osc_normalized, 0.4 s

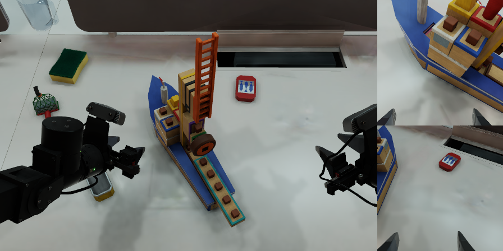R 328 -255 193, 75 43 -50, 51 -86 2, 51. L 367 127 110, 66 -48 -57, -47 -86 18, 65. Camera -3 -8 719, 57 2 -82, 3 -100 0

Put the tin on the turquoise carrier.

[-0.008, -0.246, 0.013, -0.092, 0.160, 0.027, -0.17, -0.071, 0.066, 0.014, 0.037, 0.183, 0.239, -0.45]
